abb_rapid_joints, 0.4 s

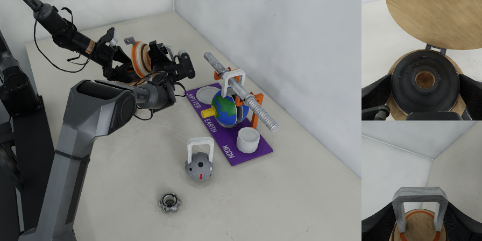R joints 40 136 -90 -35 -43 99, 430 180 156, 43 90 -8, 24 -20 -95, 62. L joints 9 92 -23 51 -31 -25, 332 267 80, 71 -28 -65, -37 -93 -1, 94. Camera 126 -558 669, 31 64 -71, 89 -45 -1
T_ROB_R: MoveAbsJ [40.4,135.6,-90.0,-35.3,-43.3,98.9], vmax, fine, tool0;
T_ROB_R: g_MoveTo 62.1;
T_ROB_L: MoveAbsJ [8.7,92.1,-22.5,51.3,-30.6,-25.1], vmax, fine, tool0;
T_ROB_L: g_MoveTo 93.6;

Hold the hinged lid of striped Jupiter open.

T_ROB_R: MoveAbsJ [40.4,135.6,-90.0,-35.3,-43.4,98.8], vmax, fine, tool0;
T_ROB_R: g_MoveTo 21.4;
T_ROB_L: MoveAbsJ [8.9,91.5,-21.9,50.6,-30.9,-24.4], vmax, fine, tool0;
T_ROB_L: g_MoveTo 52.9;
